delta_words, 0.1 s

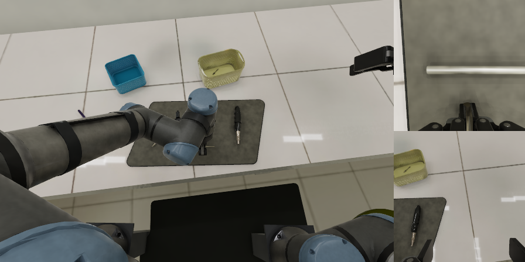R 363 329 294, 0 89 46, 100 0 0, 87. L 12 732 282, 0 100 0, -3 0 100, 9. Camera 748, -1 90 43, 100 1 0

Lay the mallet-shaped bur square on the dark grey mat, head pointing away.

L left 1 up 9 tipaway 0 close 9
